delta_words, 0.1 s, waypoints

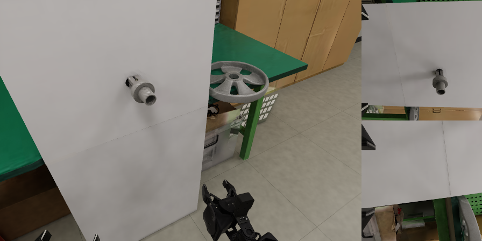R 120 746 557, -33 -4 94, 93 16 33, 77. L -235 538 281, 7 -6 100, 100 0 -7, 105. Camera 559, 0 63 78, 100 0 0

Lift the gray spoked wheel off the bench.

R right 17 up 12 away 21 tipnear 2 tipleft 7 close 1
